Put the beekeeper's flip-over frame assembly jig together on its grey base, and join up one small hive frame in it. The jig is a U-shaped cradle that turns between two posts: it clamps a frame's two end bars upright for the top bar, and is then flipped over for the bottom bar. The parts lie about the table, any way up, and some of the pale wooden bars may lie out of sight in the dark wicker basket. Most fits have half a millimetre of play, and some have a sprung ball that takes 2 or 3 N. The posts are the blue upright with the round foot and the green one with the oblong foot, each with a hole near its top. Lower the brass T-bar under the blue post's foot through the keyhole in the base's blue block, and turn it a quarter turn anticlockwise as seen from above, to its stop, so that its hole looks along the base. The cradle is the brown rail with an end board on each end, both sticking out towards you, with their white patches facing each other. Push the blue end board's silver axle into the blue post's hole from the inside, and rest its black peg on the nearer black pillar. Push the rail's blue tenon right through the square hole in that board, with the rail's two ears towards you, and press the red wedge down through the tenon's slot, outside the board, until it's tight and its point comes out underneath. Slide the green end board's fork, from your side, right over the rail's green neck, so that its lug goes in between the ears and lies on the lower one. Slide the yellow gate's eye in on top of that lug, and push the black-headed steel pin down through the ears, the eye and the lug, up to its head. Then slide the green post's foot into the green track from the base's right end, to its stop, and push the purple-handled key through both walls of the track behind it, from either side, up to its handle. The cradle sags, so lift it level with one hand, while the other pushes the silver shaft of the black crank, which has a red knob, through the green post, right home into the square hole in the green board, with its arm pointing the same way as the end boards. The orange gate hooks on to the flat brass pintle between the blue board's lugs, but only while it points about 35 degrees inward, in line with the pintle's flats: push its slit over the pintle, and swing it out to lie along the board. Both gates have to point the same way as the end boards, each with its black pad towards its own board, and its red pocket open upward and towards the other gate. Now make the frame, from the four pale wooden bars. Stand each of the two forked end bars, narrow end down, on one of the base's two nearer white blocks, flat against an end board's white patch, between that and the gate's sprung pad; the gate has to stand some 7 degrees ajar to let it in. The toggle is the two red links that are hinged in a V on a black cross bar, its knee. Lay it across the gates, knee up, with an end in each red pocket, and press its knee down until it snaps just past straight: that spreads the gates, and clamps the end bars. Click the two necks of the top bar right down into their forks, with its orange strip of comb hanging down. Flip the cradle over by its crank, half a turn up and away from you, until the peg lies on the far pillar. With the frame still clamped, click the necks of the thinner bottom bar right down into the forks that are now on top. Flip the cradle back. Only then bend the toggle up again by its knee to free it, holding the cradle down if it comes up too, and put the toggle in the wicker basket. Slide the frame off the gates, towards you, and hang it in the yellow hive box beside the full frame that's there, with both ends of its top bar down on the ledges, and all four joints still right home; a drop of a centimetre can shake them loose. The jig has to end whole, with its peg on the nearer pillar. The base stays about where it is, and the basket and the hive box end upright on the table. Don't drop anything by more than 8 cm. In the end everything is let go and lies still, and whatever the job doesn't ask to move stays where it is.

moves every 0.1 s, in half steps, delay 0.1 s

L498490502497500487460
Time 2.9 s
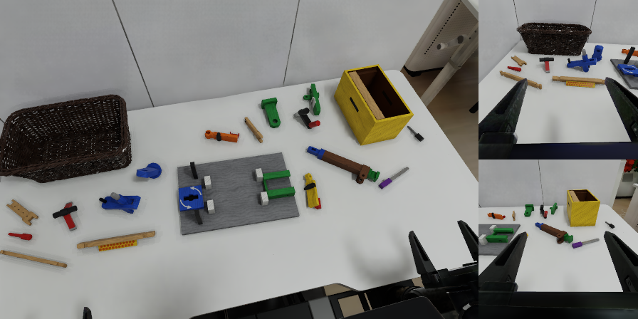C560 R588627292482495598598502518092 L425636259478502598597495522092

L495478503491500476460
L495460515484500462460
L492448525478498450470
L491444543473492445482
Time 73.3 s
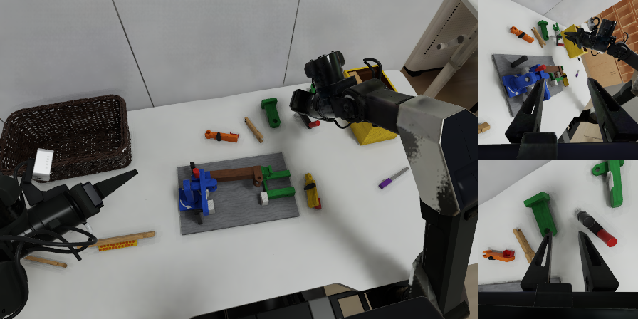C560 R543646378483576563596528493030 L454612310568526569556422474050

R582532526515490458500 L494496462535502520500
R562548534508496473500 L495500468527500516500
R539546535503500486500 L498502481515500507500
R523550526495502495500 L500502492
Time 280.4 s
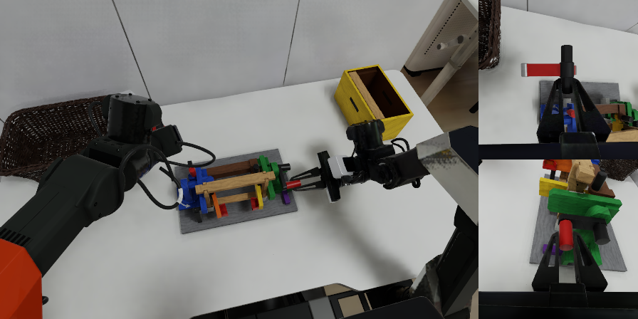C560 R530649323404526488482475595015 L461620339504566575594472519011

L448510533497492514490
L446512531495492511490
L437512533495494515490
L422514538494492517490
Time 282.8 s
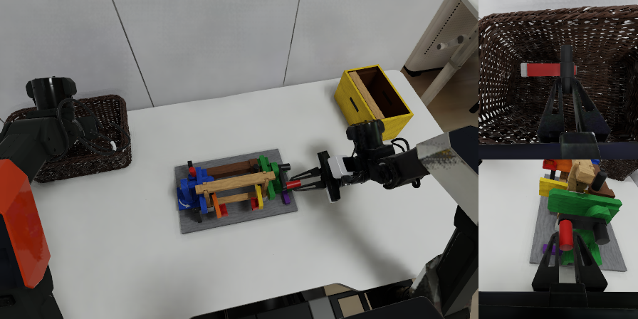C560 R530649323404526488482475595015 L401642359461571559592522534011

L495526497
L495518497
L495516497
L495518497
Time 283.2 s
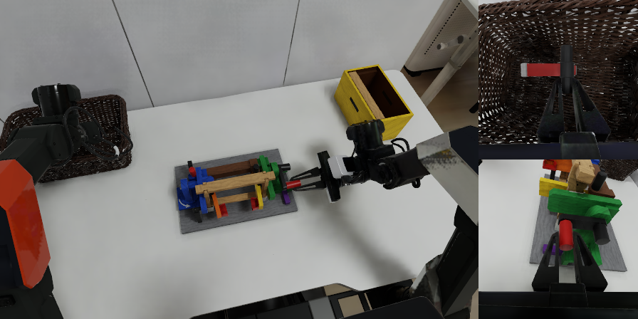C560 R530649323404526488482475595015 L401646358461571559592522534011

L495520495
L495520495
L495516495
L495508497
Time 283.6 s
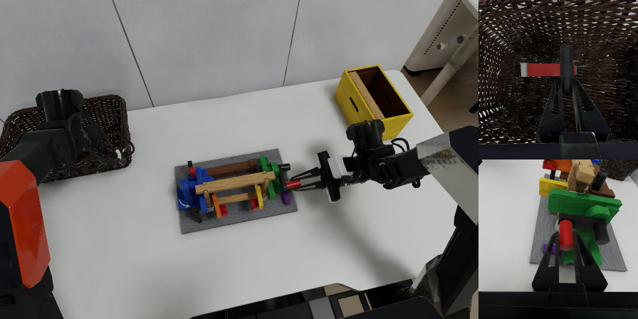C560 R530649323404526488482475595015 L401649358461572558592522534011

L494504499
L494500499
L494500499
L494502499
L494500499
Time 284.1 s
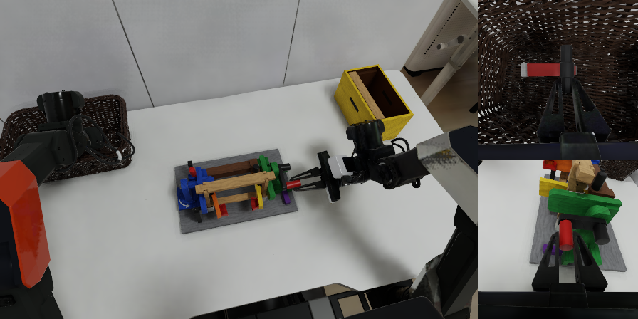C560 R530649323404526488482475595015 L401650358461572558592522534011

L496500499
hold
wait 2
L500508500
L500512500
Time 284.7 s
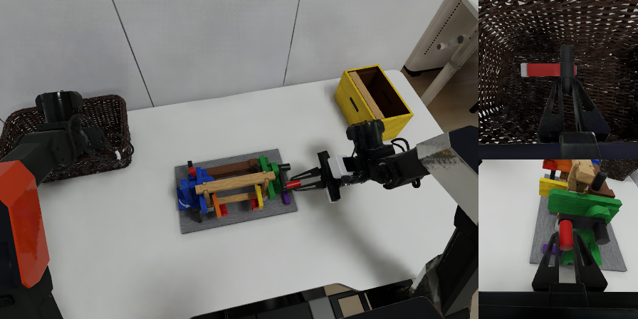C560 R530649323404526488482475595015 L401650358461572558591522534011

L502516500
L502516500
L500520500
L500518498
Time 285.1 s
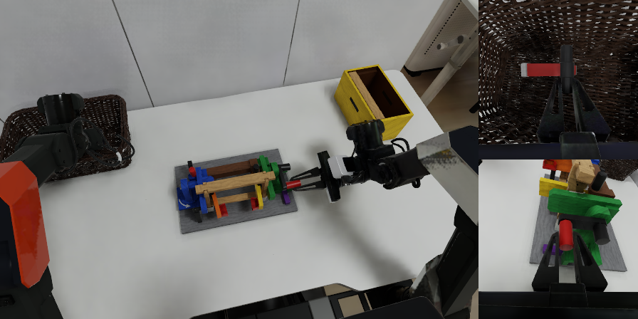C560 R530649323404526488482475595015 L401651358461571559591522534011

L500518498
L500518500
L500518498
L501516496
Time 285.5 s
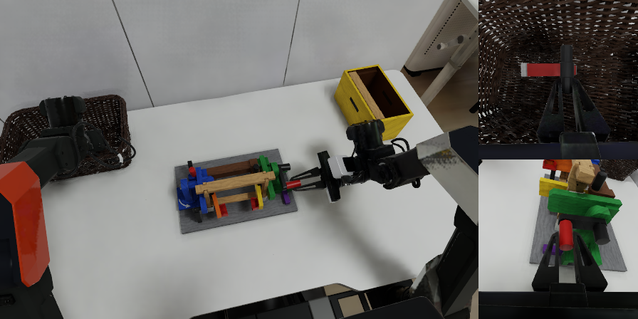C560 R530649323404526488482475595015 L401652358461570559591522534011

L501514496
L501514496
L501514496
L501512496
L500510498
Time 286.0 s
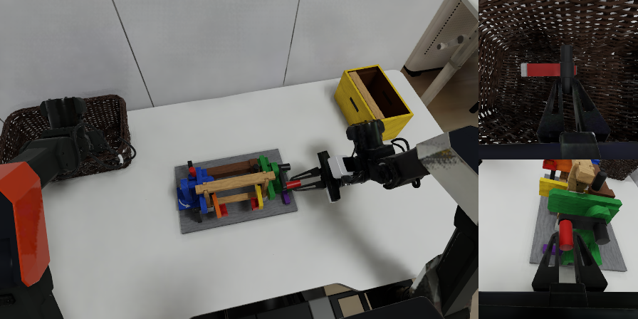C560 R530649323404526488482475595015 L401653358461571559591522534011

L500506498
hold
L500500500
hold
hold
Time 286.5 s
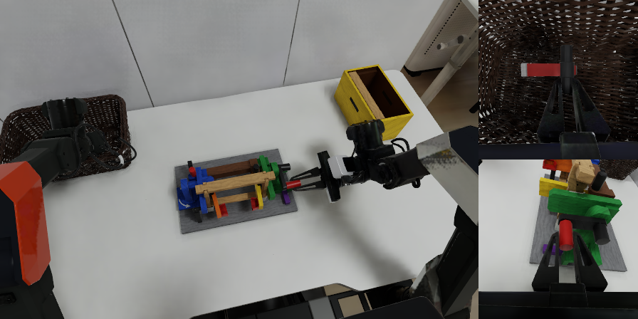C560 R530649323404526488482475595015 L401654358461571558591522534011

hold
hold
R500500500498500500514 L500500500500500500514
R500500500498500500513 L500500500500500500512
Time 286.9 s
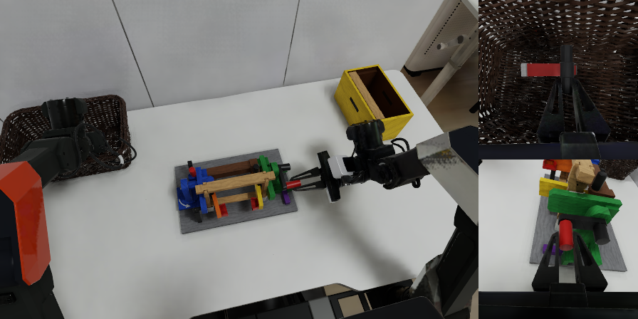C560 R530649323404526488482475595016 L401654358461571558591522534012

R500500500500500502510 L500500500500500500508
hold
hold
hold
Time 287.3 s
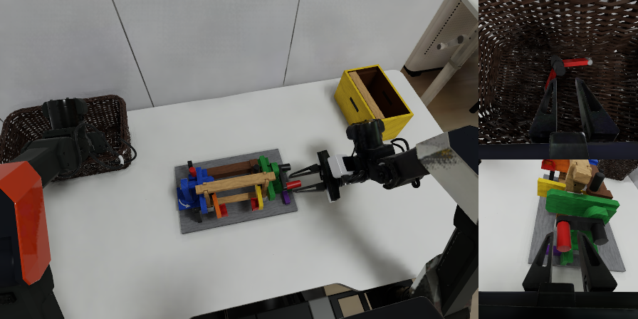C560 R530649323404525489482475595027 L401654358461572558591522534022

R508498502 L505478495504500501500
R518496504502500498500 L512456490506500501500
R525492508 L513436487
R528488512 L514420491506500501500
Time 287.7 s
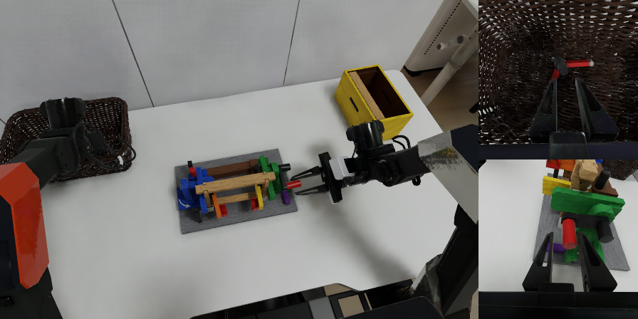C560 R531649322404526487480476595027 L401652356461572557591523534022

R530488513 L509404498508500500500
R530490511 L507394504506502499500
R515476524497502495500 L518402502514506491500
R499464534494500490500 L529418498523510480500
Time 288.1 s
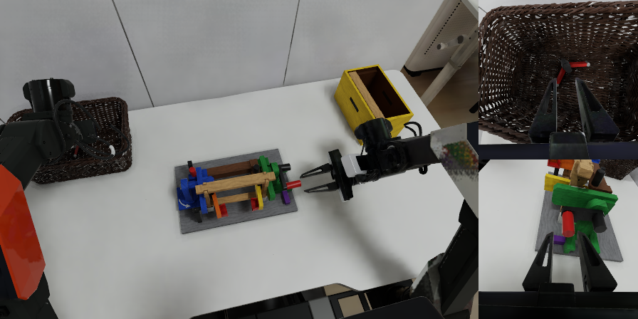C560 R536647323405527487480476595027 L403637355462572559592521534022

R474442543495498485500 L545438481525514469529
R458426542492496480500 L555444473531518462529
R445410527495492478508 L565442455534524458516
R440404513495494476508 L575442441535528454500
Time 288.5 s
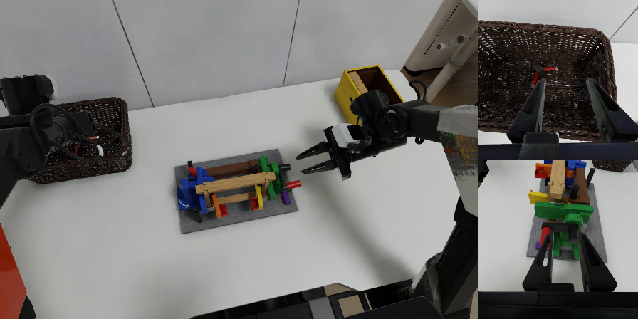C560 R532636330409537483477487597029 L414627352488566574597492523049

R434416492496496472505 L578444423534530456500
R428426474496496471500 L579448413532532458500
R424468463496498471500 L577456402527532461500
R420506464498502471500 L573460399526532467500
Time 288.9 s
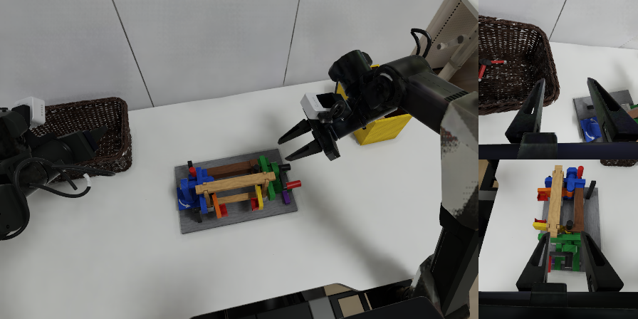C560 R520621328419555480476499597035 L431617338526547585591458495050

R426544465500504473500 L568470396523532472500
R427558470500504480500 L564476395520532476500
R443554471500504484500 L554484403517528479500
R454542476501504488500 L546488412514524483500
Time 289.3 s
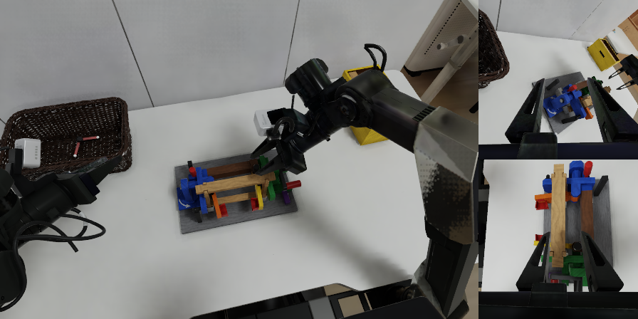C560 R507629323429568483481504598035 L445612318554527580576443469050

R476522487501502494500 L534492430511518488500
R491508494 L527494442510514492500
L516494467507508495500
L505494487
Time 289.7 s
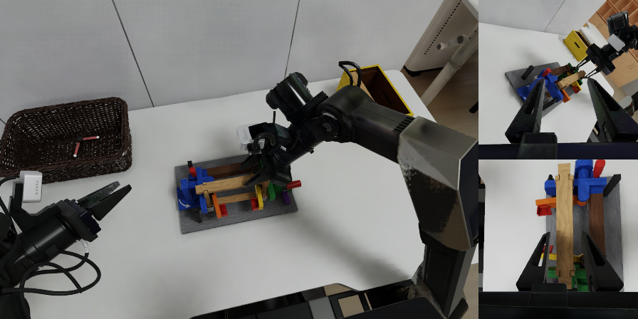C560 R502633320432571484482505598035 L452612306565518574566439457050

L500492498
L500492498
L500492498
L500492498
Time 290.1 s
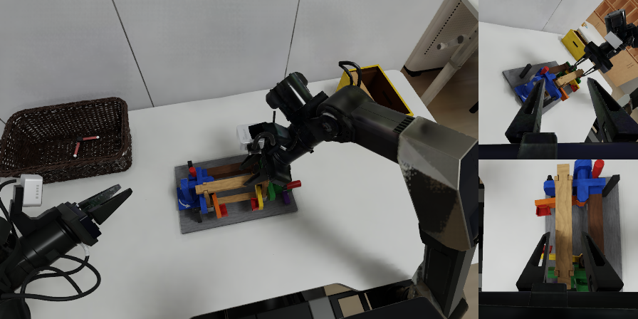C560 R502633320431571484482505598035 L452612305566517573565438456050

L500494498
L500496498
hold
hold
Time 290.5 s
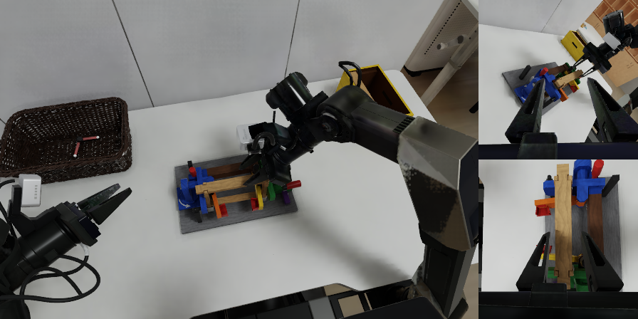C560 R502633320431571484482505598035 L452611305566516574565439455050

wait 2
R493510496502500500500
R483518492504500501500
R478524487
R476526487
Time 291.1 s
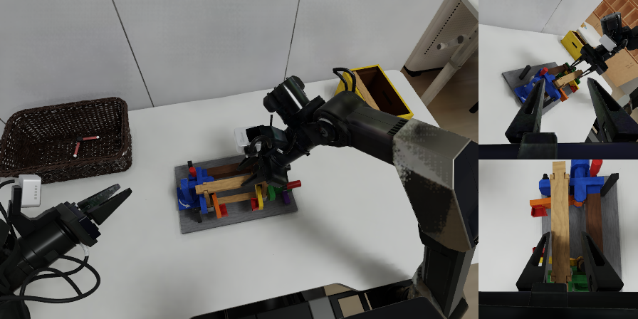C560 R500636321431571486483503599035 L452611305566516574565439455050

R479520491
R485516493
R491510494500498500474
R497506495498498500474
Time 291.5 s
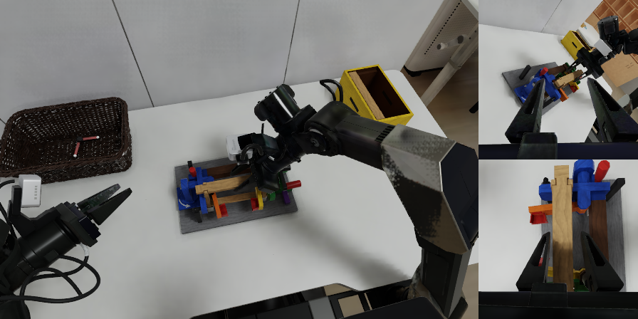C560 R497638319431571486483502598030 L452611305566516574565439455050

R498502498498500500486
R498500500500500500489
R498502498500500500489
R498502498500500500489
R498496498
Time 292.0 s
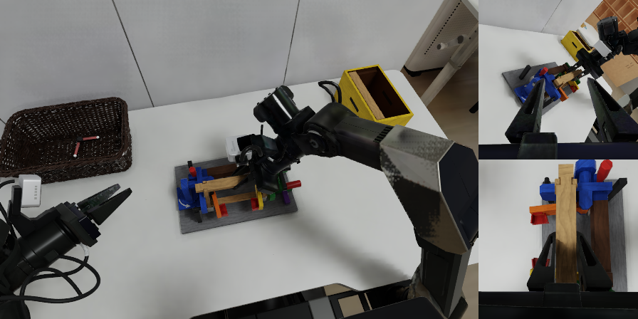C560 R497639319431571486483503598022 L452611305566516574565439455050

R498492500
R499490496
R499486494
R501486484
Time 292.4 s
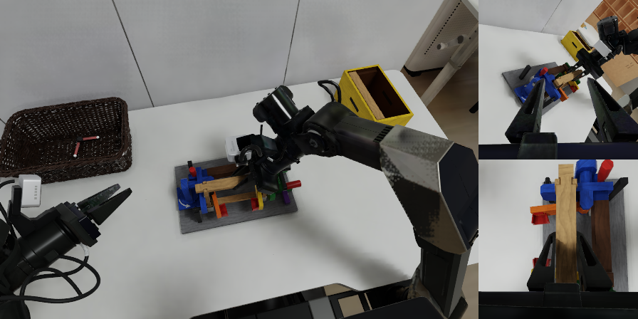C560 R497639319431571486483504598022 L452611305566516574565439455050

R504490474
R507490459
R509490449
R511488443
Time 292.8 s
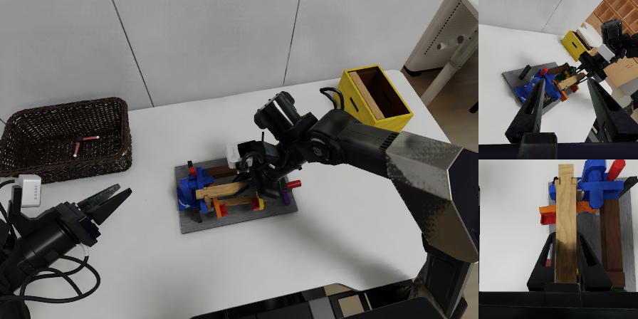C560 R498639314432572486484504599022 L452611305566516574565439455050

R510486447
R508486455
R505488470
R503488476
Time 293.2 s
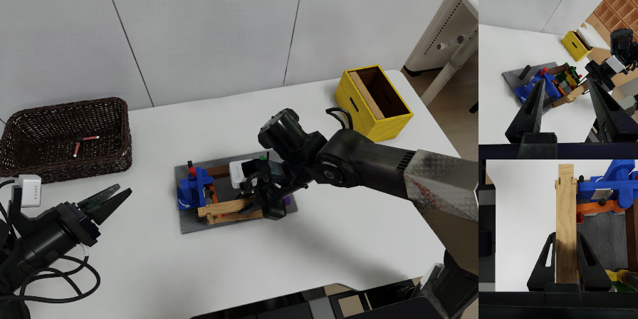C560 R499638305432572485483504598022 L452611305566516574565439455050

R504490480
R504490480
R504490482
R502490482
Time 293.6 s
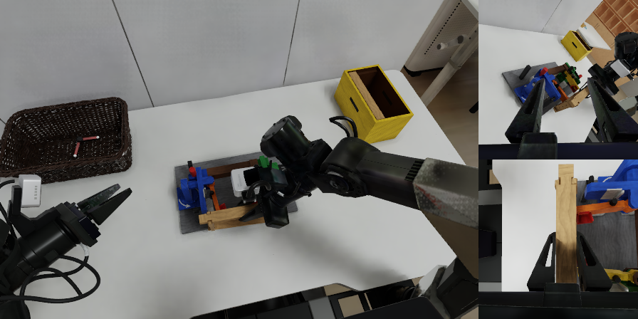C560 R500638302432572485483504598022 L452611305566516574565439455050

R504490482
R504490482
R503490488
R499490494
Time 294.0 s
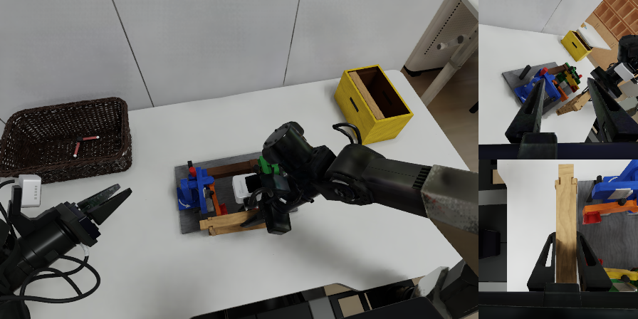C560 R501638299432572485483504598021 L452611305566516574565439455050

R498492498
R500492498
R500492500
R500494500
R500496500
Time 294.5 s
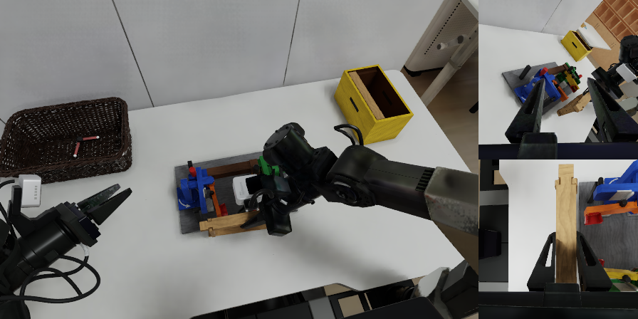C560 R501637298432572485483504598021 L452611305566516574565439455050

hold
hold
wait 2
R505510485496498501490
R508518473494498501490
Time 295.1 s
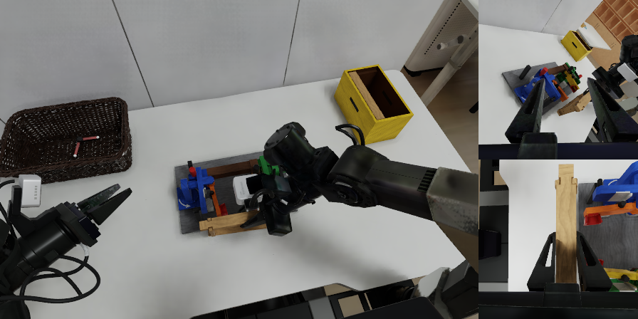C560 R501637298431571486483503598021 L452611305566516574565439455050

R509520469492496498490
R505512477494496501490
R503514488
R503516497
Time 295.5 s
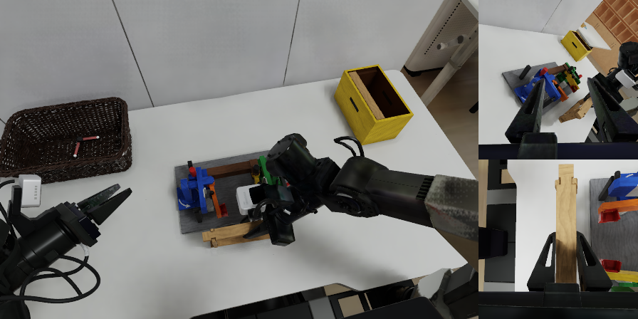C560 R502640294431570482481507598022 L452611305566516574565439455050

R500518498
R500518498
R500518498
R500520498
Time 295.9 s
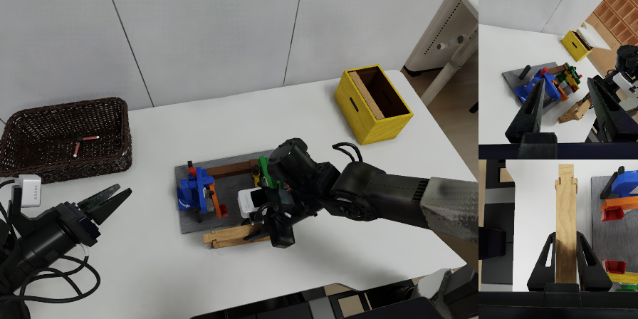C560 R502643294431570482481506598022 L452611305566516574565439455050

R500516498
R500510498
R500506498
hold
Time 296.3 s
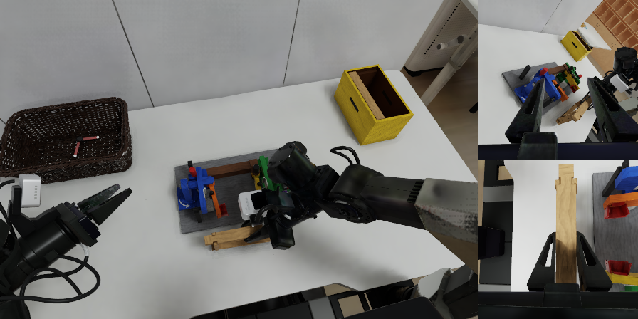C560 R502645294431570482481507598022 L452611305566516574565439455050

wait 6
R500504500
R500510502
R500514502
R500516500
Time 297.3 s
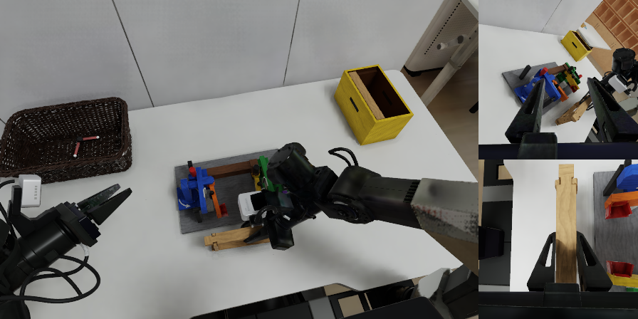C560 R502646294431570482481507598022 L452611305566516574565439455050

R500512500
R502508498
R504506499500502498490
R503506505
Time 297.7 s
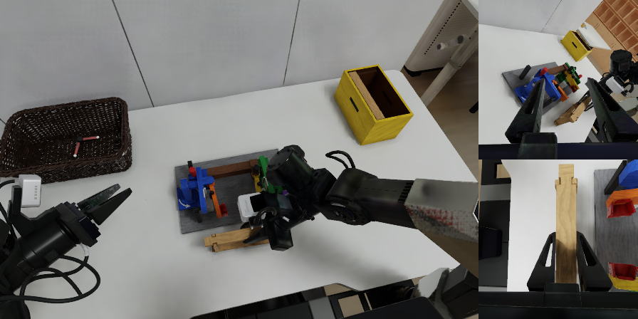C560 R502647294430570482481507598022 L452611305566516574565439455050

R502506509503500497490
R501506513
R499506514503502495490
R502512511501502494490
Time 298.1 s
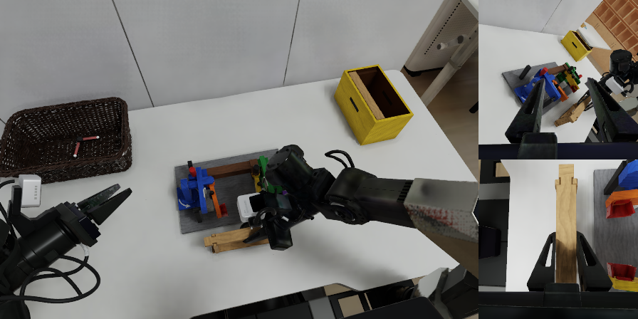C560 R502648294431570482481506598022 L452611305566516574565439455050

R507516506499502494490
R508516502497502493490
R510520500498502491490
R513526499496502489490
R515530499496502489490
R516534500495502487490
R519538498495504485490
